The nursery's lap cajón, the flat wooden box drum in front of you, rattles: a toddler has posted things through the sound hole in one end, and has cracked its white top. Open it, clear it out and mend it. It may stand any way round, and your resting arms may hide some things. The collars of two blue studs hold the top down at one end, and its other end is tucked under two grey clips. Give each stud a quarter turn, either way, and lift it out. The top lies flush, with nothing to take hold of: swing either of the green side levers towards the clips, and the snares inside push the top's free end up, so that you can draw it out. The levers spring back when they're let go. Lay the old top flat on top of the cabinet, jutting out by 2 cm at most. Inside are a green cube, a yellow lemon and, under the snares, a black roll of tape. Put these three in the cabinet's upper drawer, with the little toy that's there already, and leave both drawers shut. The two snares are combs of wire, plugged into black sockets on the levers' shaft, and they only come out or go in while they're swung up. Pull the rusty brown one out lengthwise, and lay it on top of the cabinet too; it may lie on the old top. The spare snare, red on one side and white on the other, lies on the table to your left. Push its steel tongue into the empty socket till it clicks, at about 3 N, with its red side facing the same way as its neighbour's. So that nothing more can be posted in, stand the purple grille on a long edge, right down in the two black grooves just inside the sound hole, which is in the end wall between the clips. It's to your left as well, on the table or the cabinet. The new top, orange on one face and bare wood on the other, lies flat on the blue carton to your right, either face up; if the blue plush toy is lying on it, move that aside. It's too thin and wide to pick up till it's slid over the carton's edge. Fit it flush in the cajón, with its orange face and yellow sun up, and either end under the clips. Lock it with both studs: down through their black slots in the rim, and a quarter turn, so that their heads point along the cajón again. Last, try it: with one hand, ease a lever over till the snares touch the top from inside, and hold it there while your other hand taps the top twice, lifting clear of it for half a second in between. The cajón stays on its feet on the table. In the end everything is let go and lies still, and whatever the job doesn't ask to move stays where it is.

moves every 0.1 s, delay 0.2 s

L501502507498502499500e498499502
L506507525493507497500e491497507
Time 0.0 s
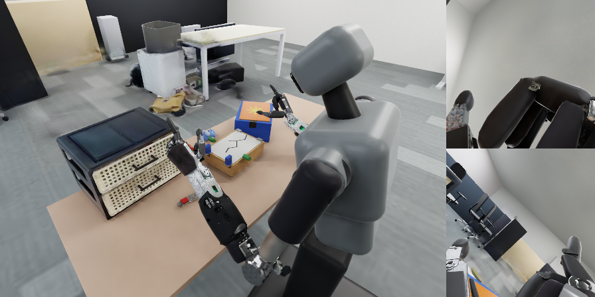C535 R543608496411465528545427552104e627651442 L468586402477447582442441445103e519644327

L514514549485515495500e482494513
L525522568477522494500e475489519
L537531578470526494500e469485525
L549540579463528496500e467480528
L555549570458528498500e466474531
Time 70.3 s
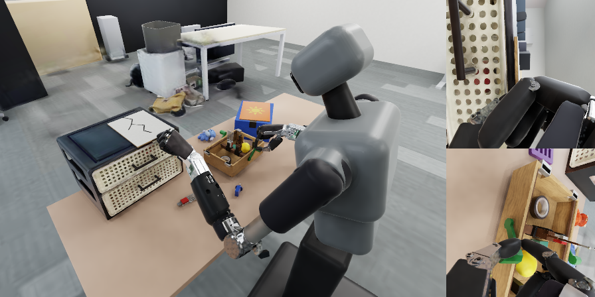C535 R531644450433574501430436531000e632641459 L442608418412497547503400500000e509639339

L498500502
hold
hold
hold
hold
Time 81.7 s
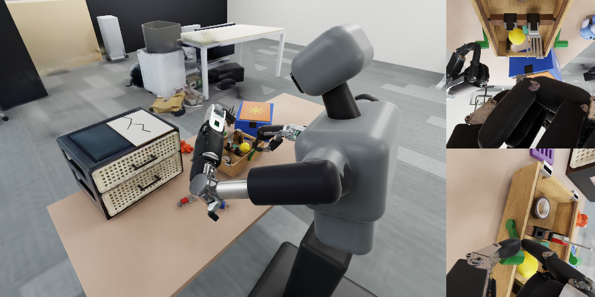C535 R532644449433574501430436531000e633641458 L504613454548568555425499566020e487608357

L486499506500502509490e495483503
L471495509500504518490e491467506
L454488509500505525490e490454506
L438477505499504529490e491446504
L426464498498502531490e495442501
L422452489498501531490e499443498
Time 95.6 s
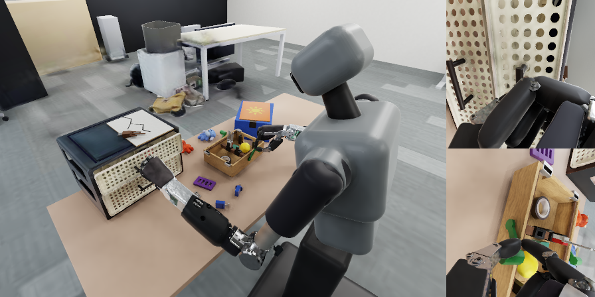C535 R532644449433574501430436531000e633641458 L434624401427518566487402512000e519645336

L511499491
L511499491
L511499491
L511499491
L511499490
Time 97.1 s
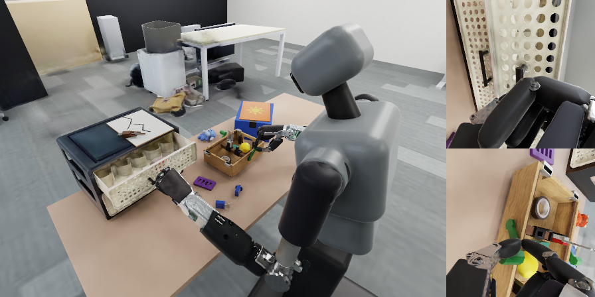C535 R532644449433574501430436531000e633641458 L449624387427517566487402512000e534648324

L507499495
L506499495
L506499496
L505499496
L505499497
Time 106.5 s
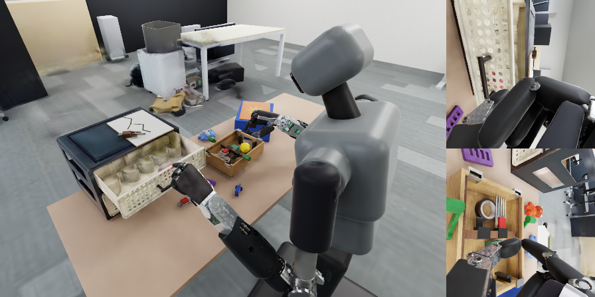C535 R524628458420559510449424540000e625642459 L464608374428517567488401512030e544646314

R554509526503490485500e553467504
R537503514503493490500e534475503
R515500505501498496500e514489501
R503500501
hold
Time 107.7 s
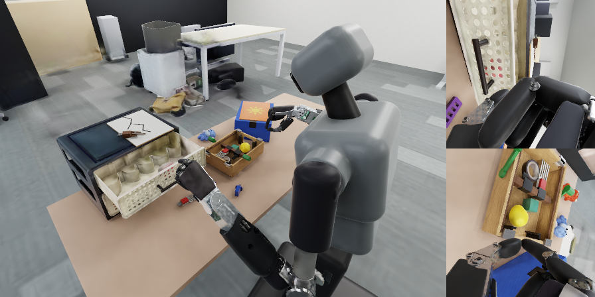C535 R545632469433574502430436531000e646631461 L472610385440516578489401512030e543646315

L553510549503524499500e496501504
L536506529502516499500e498501503
L515503511500507499500e499500501
L503502503
hold
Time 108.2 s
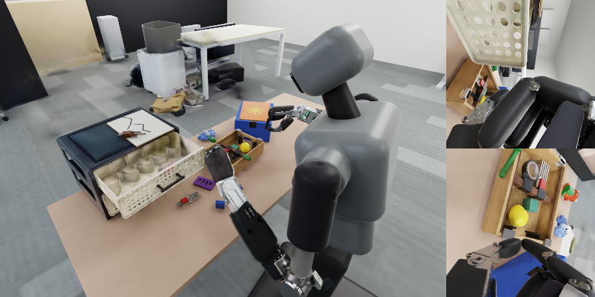C535 R545632469433574502430436531000e646631461 L492613405470513595491401511030e542647317

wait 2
L503507507500501497500e499500501
L512524525499505490500e495501504
L527545543497509483500e490502508
L541560551493511480500e488502511
L550566548489511482500e487502511
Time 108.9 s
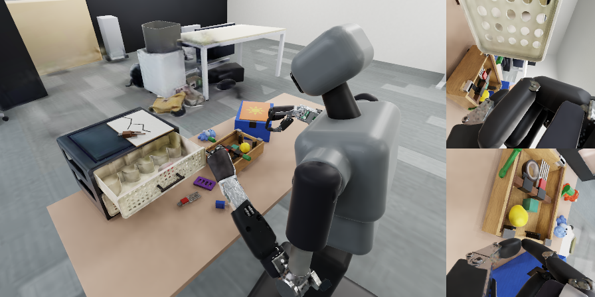C535 R545632469433574502430436531000e646631461 L497623415478518596478403513030e540647319

L548560536489510487500e488501510
L534540520492507492500e493500506
L514517507496502497500e497500502
L503503501
hold
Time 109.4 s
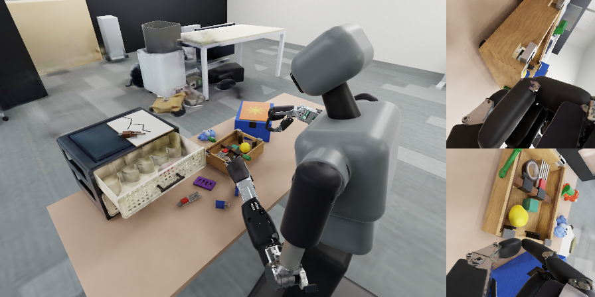C535 R545632469433574502430436531000e646631461 L516647430496534594461413530030e535648323

hold
hold
L503500504500500500467
L505499509500500500467
L507496512500501500494
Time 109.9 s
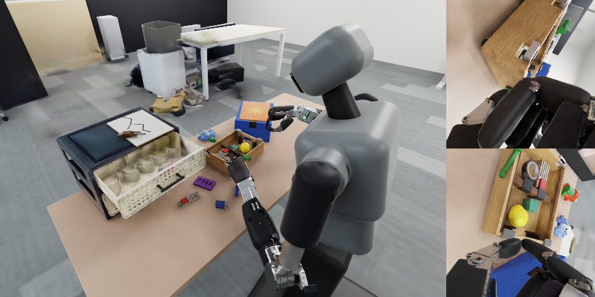C535 R545632469433574502430436531000e646631461 L516647431496535594461413531021e535648323

L507495511
L506493509
L506491507
L507489507
L507489508
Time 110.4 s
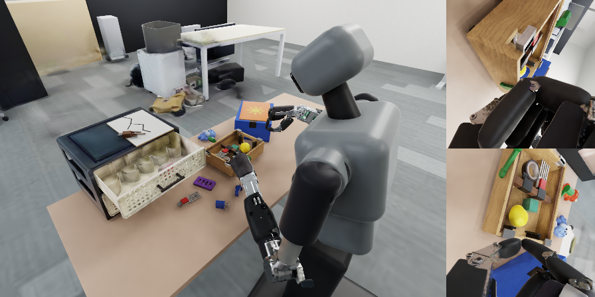C535 R545632469433574502430436531000e646631461 L519645436497535593461413531000e535649328

L508490509
L509491509
L509493509
L510494510
L510496510
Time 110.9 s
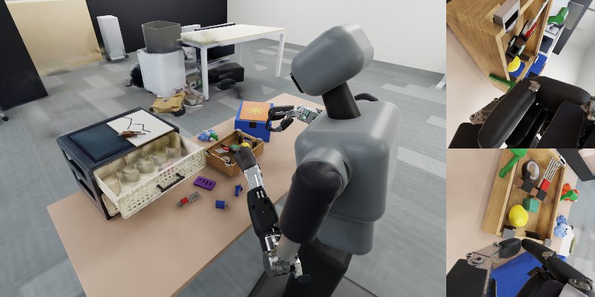C535 R545632469433574502430436531000e646631461 L523641440496535594461413531000e535650331

L509498510
L506500506
L506502506
L507502507
L507503507
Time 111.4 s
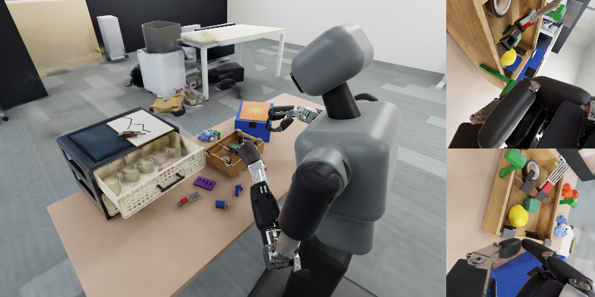C535 R545632469433574502430436531000e646631461 L526638444496534594462413530000e536650336

L506504506
L505505506
L505505505
L504505504
L503505504
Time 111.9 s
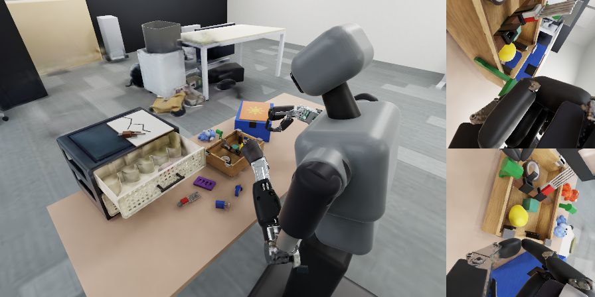C535 R545632469433574502430436531000e646631461 L530638447497534594462413530000e537650339

L504502504
L504502504
L503502504
L503502503
L503502503
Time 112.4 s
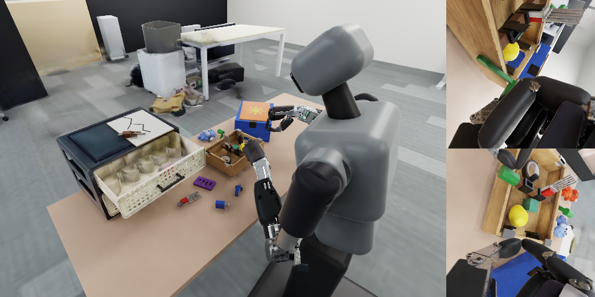C535 R545632469433574502430436531000e646631461 L531640449497535594461413531000e538650340

L502501502
L502501502
L502502503
L503503503
L503503502
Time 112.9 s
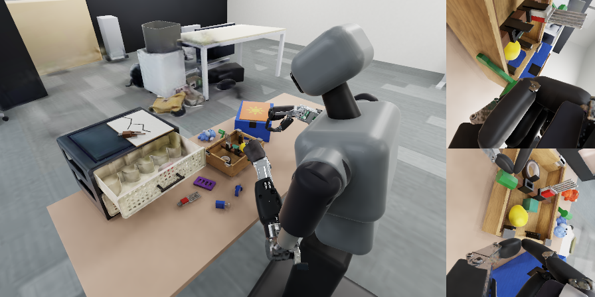C535 R545632469433574502430436531000e646631461 L532641450497535594461413531000e538650341

L503502502
L503502503
L503503503
L502502502
hold
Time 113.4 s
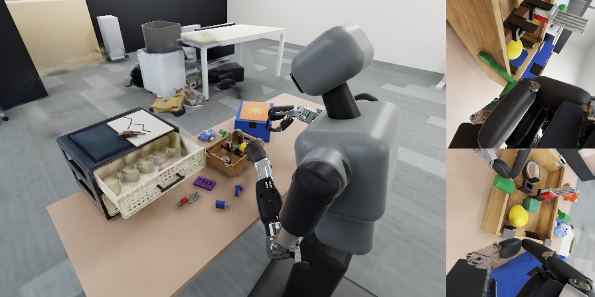C535 R545632469433574502430436531000e645631461 L533642451497535594461413531000e539650342

hold
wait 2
R491480496
R482460493
R477451491
R477451490e465472540
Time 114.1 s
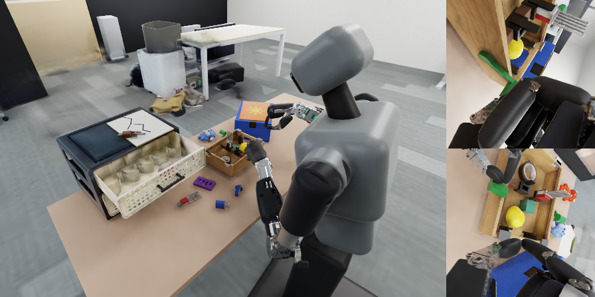C535 R541624468434575502430437532000e640629466 L533642452497535594461413531000e539650342

R477451490e465463539
R477452493
R477452492
R477451492e462460522
R487471496e481471513
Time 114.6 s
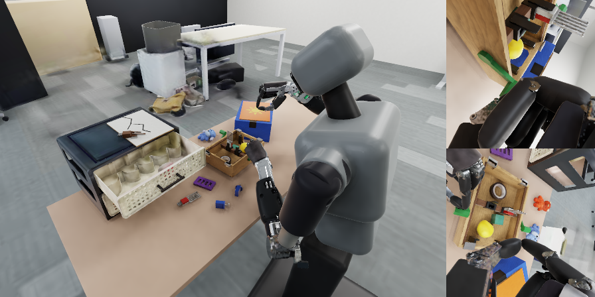C535 R530599463433575501430436532000e622617482 L533642452497535594461413531000e539650342

R496491501
hold
hold
hold
R497503500500499499500e498501500
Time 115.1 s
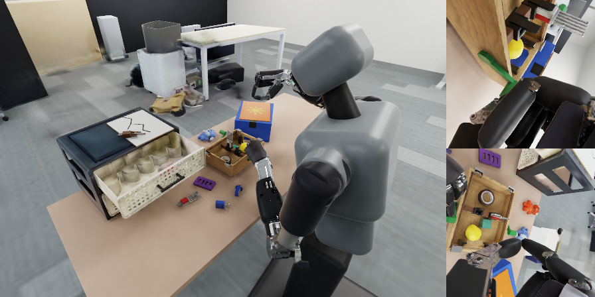C535 R526592462433574502430436531000e613609486 L533642452497535594461413531000e539650342

R492511497498497496500e493501500
R484521493496495493500e487501500
R477531490495494489500e480501500
R473539486495492486500e474500499
R472546482496491484500e470498498
R472551480497491482500e466496497
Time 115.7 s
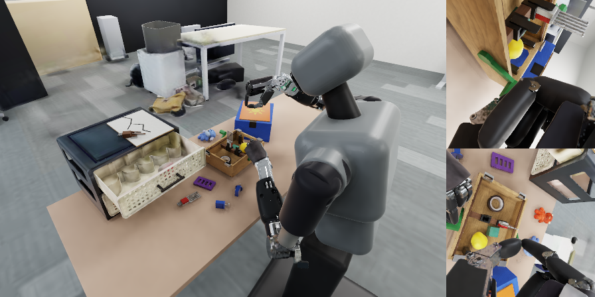C535 R519603459443582492420447528000e608609486 L533642452497535594461413531000e539650342

R474554480499491481500e464493495
R477555483502491481500e463490494
R480553487505492482500e464488492
R484548493507494484500e466487491
R487541499508496486500e470487490
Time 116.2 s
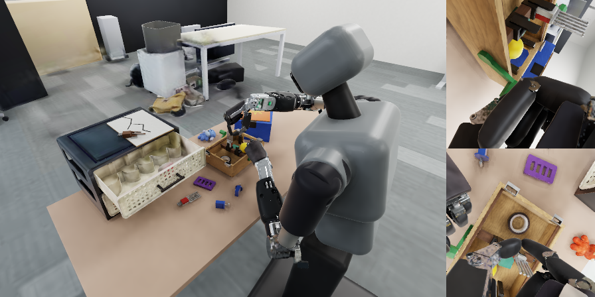C535 R505633449479597485403481513000e589605484 L533642452497535594461413531000e539650342

R489533504509497489500e473487490
R491524507509498492500e478488491
R493516508507499494500e484491493
R496509505504499496500e490495495
R498504501e496498498
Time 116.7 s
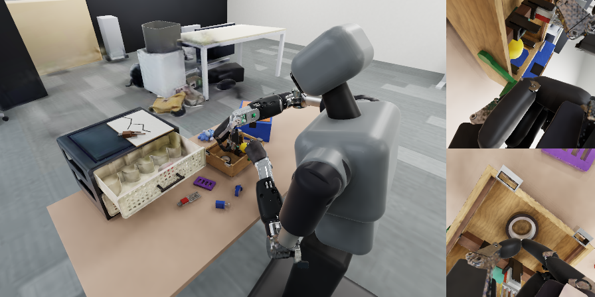C535 R500648451498600497400498507000e577599480 L533642452497535594461413531000e539650342

hold
hold
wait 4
R500500500500500500540
R500499500500500500540
R500499500500500500540
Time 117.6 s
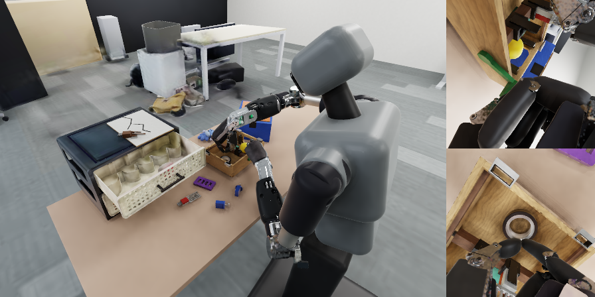C535 R500650451500600500400500506012e575598479 L533642452497535594461413531000e539650342

R500500500500500500536e499495500
R501500500500500500524e499495500
R500499502501500501510
R500500501500500500505
hold
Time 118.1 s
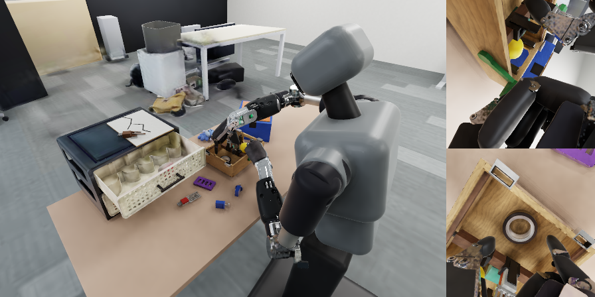C535 R500650451500600500400500506061e574597479 L533642452497535594461413531000e539650342

R501502500
R500504500
R500505500
R500506499
R500506499e497493499
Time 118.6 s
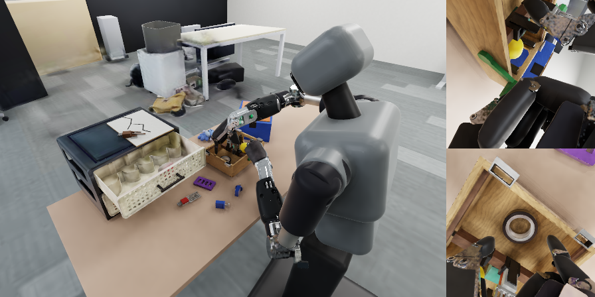C535 R500651451500600500400500506062e574597479 L533642452497535594461413531000e539650342

R500505499e497491499
R500502501
R500504501
R500505500
R500506500
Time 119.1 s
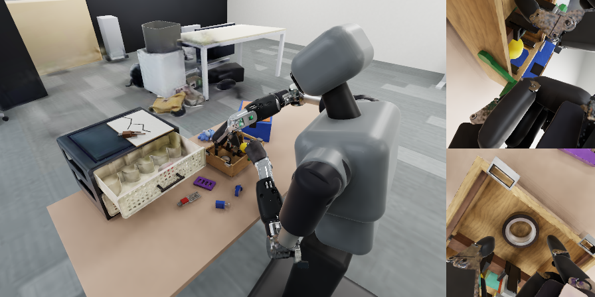C535 R500653451500600500400500506062e574596478 L533642452497535594461413531000e539650342

R500505500
R500504500e498496499
R500505500e497495499
R499504500
R499504499
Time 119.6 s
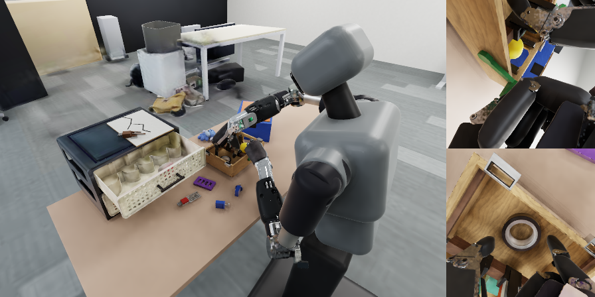C535 R500655451500600500400500506062e573596478 L533642452497535594461413531000e539650342

R499505499
R500506500
R501505500
R500504500
R500505500
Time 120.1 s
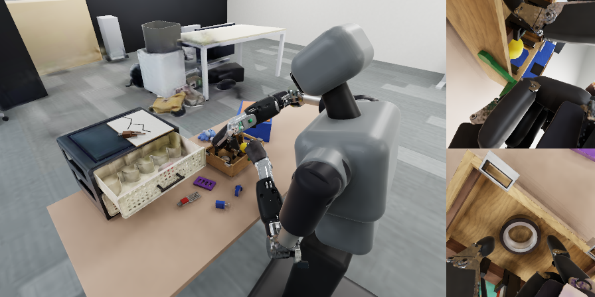C535 R500657451500600500400500506062e573597478 L533642452497535594461413531000e539650342

R500506500
R500506500
R500505499
R500504499
R500503500
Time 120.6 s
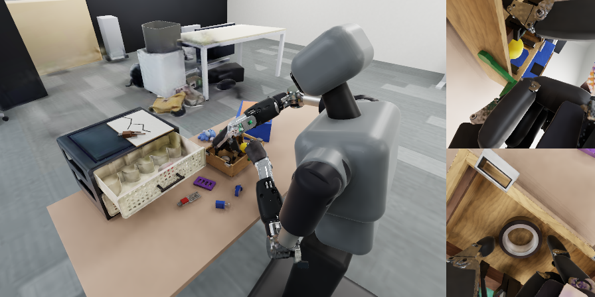C535 R500660451500600500400500506062e572598477 L533642452497535594461413531000e539650342

hold
hold
hold
R500501500500500501460
R500500500500500500460
R500500499500500500460
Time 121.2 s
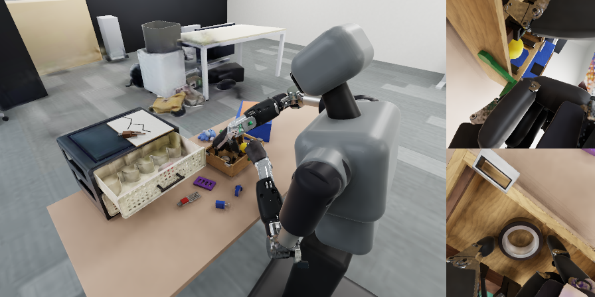C535 R500660451500600500400500506051e572598477 L533642452497535594461413531000e539650342

R500500500500500500460
R500500500500500500460
hold
R500482500
R500464500
R498454501
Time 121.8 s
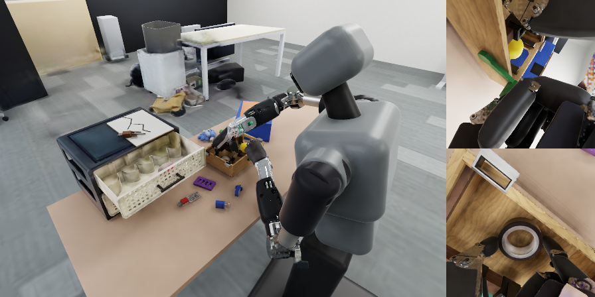C535 R500659451501600500400501506052e573596478 L533642452497535594461413531000e539650342

R499455500
R499473500
R499491501
hold
hold
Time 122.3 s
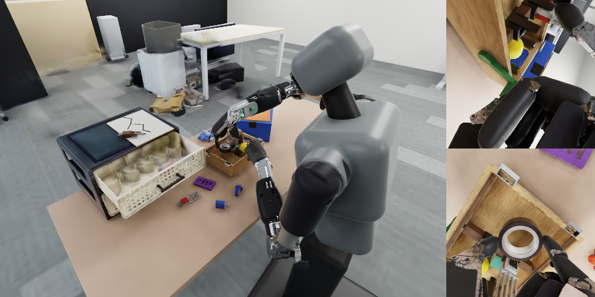C535 R500643451500600500400500506052e574588479 L533642452497535594461413531000e539650342

L497497497
L494495493
L491495491
L491496490
L491497490
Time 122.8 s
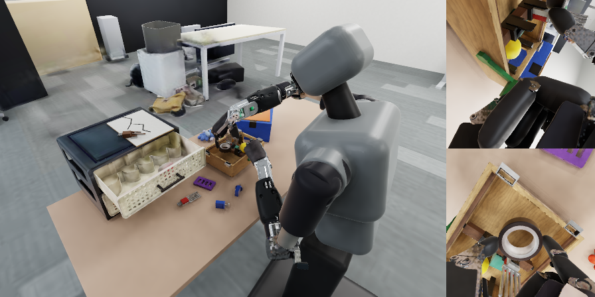C535 R500642451500600500400500506052e574588479 L532641450497535594462413531000e538650341

L491498490
L491499490
L491500490
L490501490
L490502490
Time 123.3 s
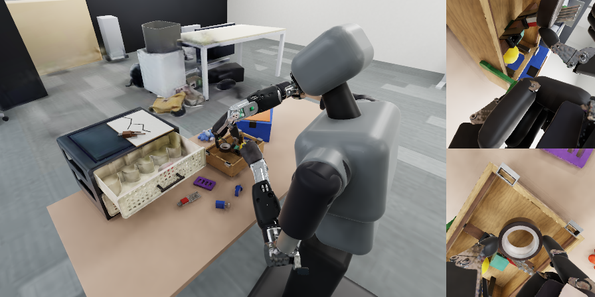C535 R500642451500600500400500506052e574588479 L528640445497535594461413531000e536650337

L491503490
L491504490
L491505490
L491505490
L492506491
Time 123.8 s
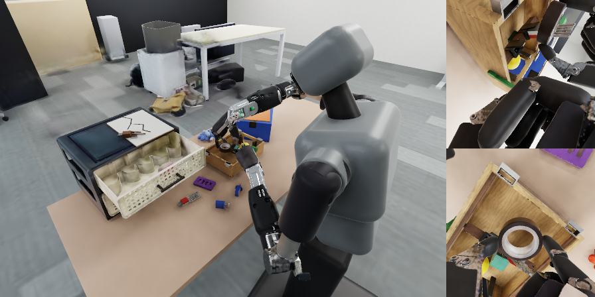C535 R500642451500600500400500506052e574588479 L524641440497535594461413531000e535650332

L492507492
L493509492
L493510492
L495506495
L495505495
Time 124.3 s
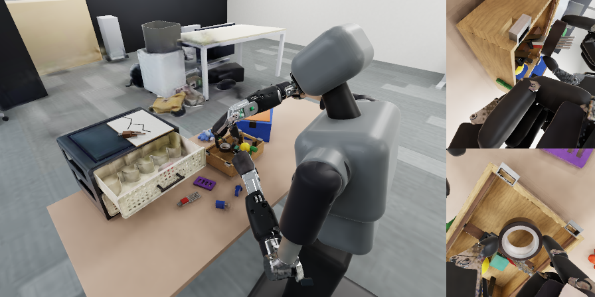C535 R500642451500600500400500506052e574588479 L520645436497535594462413531000e535649328

L495506494
L495506495
L496503494
L495501493
L495499492
